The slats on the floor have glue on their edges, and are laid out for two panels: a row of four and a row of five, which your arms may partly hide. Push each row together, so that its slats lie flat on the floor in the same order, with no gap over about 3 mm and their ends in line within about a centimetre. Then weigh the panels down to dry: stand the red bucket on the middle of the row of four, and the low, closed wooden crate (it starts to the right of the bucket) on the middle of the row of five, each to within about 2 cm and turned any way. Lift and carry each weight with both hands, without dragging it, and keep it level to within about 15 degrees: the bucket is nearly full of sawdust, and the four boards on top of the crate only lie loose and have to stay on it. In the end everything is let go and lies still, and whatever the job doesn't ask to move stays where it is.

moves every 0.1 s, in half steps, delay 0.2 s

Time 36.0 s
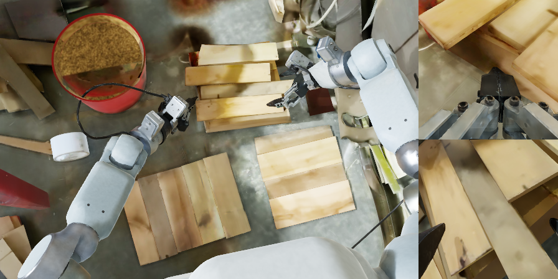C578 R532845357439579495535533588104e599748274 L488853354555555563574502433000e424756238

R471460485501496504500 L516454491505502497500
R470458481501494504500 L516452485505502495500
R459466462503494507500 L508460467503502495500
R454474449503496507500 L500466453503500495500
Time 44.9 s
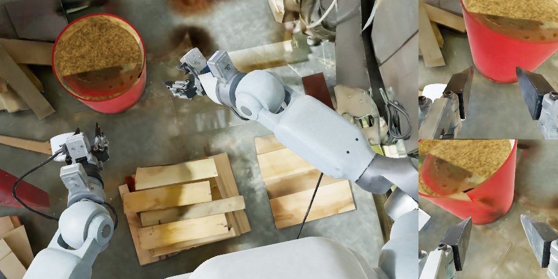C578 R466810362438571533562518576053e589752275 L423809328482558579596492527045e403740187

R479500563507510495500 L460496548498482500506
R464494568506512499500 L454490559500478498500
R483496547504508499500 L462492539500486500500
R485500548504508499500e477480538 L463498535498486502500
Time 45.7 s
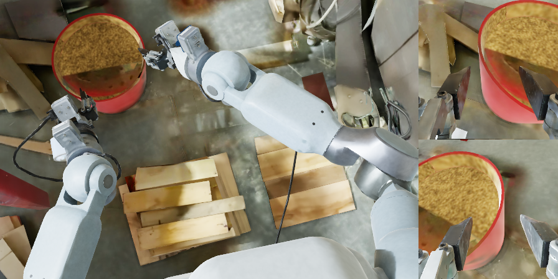C578 R452808382443569545571514569052e574748288 L412807346467560574587489548051e412752203

R488506542504508499500e473478529 L468504525498488500500
R481500539504506499500e474474533 L465502527498488500500
R494502537505506495500 L469502520498490502500
R493502529502506498500 L472504514500492502500
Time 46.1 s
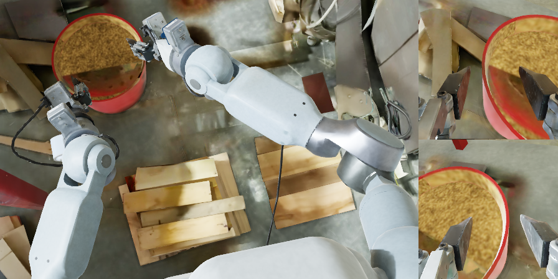C578 R448808387444567548574514566052e567746292 L408807352463560571584489554051e415755210

R497502524 L477504511500494502500
R504502519e498482520 L480502506
R504500519502504498500e499480520 L480500506498494502500
R507500522505504497500 L478502505498494502500
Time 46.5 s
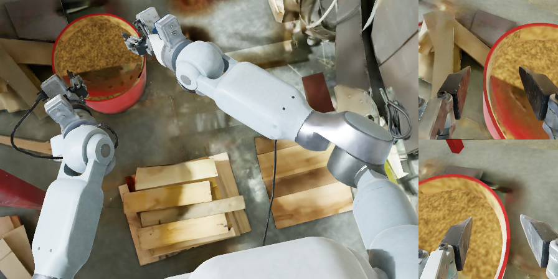C578 R444809390445567549575515564052e563744295 L406807355461560570582488556051e417756213

R503502521 L480502508
R499500520 L478502507498494500500
R502498519502504498500 L482502506
R507498516 L483500502
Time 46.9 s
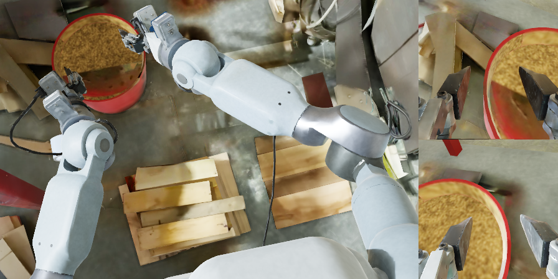C578 R443809392446567551576513564052e561742297 L404808356459561568580488558051e418756215

R508500510e504488511 L484502496
R510500510e506488512 L487502495
R515500514 L486502497
R515500514 L486502497
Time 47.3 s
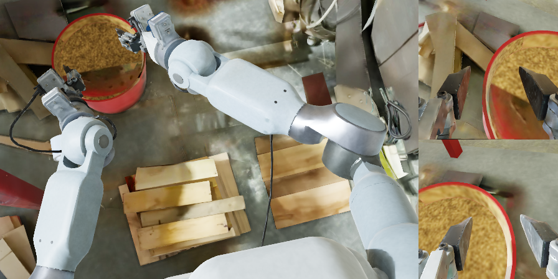C578 R442809392446566552576513563052e560741298 L404807357459561568580488559051e418756217

R512502509 L488502497
R505500505 L494500499
R503500503
hold
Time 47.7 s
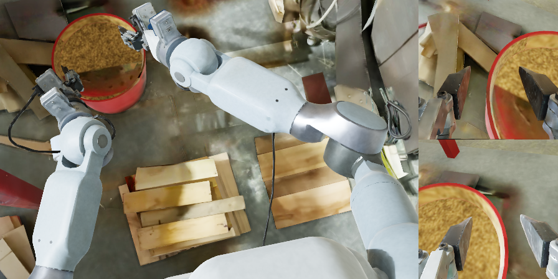C578 R444809394447567552577512563052e560740298 L403808357458561567579489560051e418756217

hold
hold
hold
R498508500 L500508500
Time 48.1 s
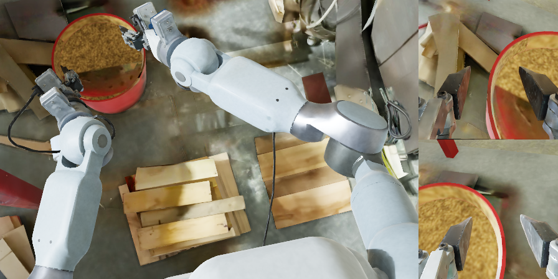C578 R444809394447567553577512563052e560740298 L403808357458561567579489560051e418756217

R498516500 L500518500
R497532497500498498500 L504532501
R495538495 L510538502
R497534493 L508532500
R499528496 L506524501
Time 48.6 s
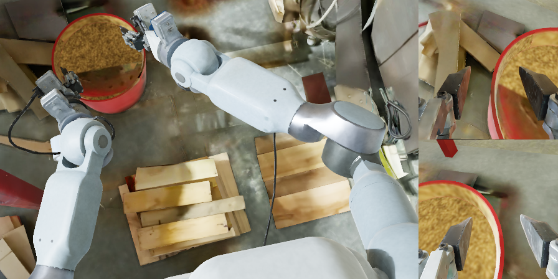C578 R444813395447566553577511563052e559740298 L402813357458561567579489560051e419757217

R495524495 L505522503
R495522495e493494505 L508520502
R495520495e492494506 L508518502
R497512497 L508512502
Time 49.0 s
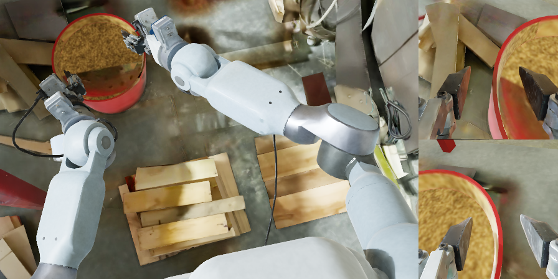C578 R444818394447567553577512563052e557741298 L402817357458561567579489560051e420757218

R495512497 L508512502
R495514497 L505512503
R495516495 L508516502
R497512495500498500460 L506510501502502500460
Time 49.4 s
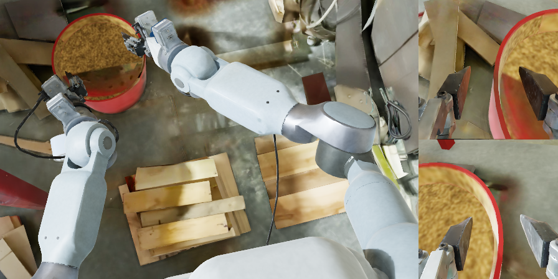C578 R444820395447567553577511563052e556740298 L402819357458561567579489560051e420757218

R497506493500498500460 L508504502502502500460
R497502495500500500460 L504502499500500500460
R497502497500500500478 L505504497500500500479
R500504498500500500488 L501504496500500502489
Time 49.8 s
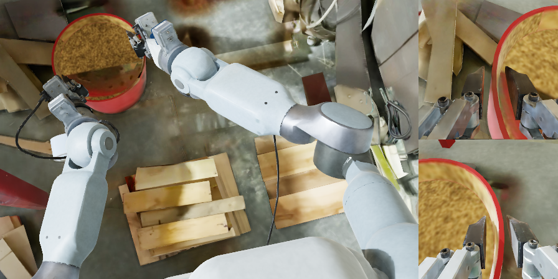C578 R443821394447566553576511563013e555740298 L403820358458560568580488559012e420758218

R500504498500500500488 L501504496500500500489
R500504498500500500488 L503504497498500500489
L503504497
L501504496
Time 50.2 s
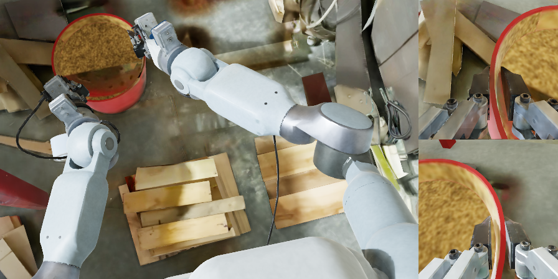C578 R443821394447566553576511564013e555740298 L403820358458560568580489559012e420757218

L500504498
L500504498
L500504498
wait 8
R500494498 L500494498
R500488498 L500486498
R500476500 L500476500
R497464503 L499464504
R494454507 L496454509
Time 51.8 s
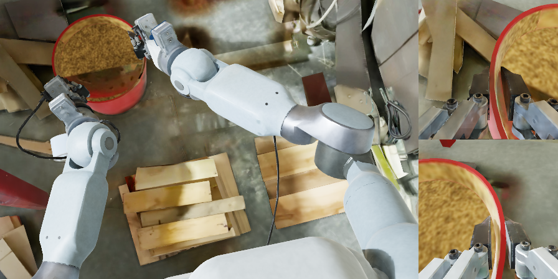C578 R444821393448567552577511564014e556740298 L404820356459562566580490559012e420757218

R491444512 L491444514508498502490
R489442514 L490442518510498502490
R489446514 L490446518508498502490
R491458514e507484516 L490458516508498502490
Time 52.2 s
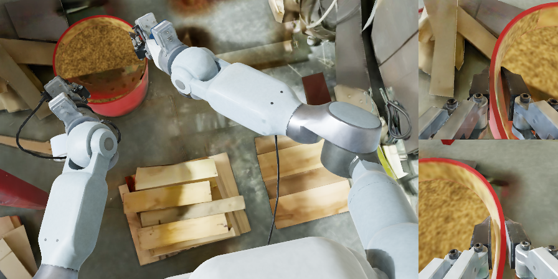C578 R444817392448568551577510563014e559740298 L405816355459563566580490559012e419757217

R489466514e503486513 L488466516508500502490
R489468514 L488468518508500502490
R491470512 L488470516508498502490
R491470512 L490470516508498502490
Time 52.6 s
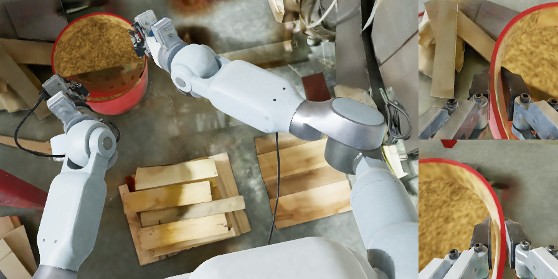C578 R444816392448568551577511563013e560739300 L405815355459563566580490559012e419757217

R491472512 L490472516508498502490
R491478510 L491478512506498501490
R495486505 L494484509
R497492503 L495490505
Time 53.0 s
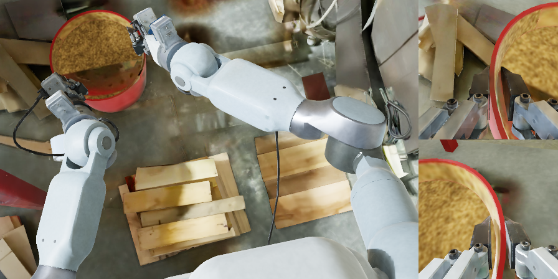C578 R444813393447567552577511563013e560738300 L404812356459562567580489559012e419757217

R498496502 L497494503
L497496503
L498496502
hold
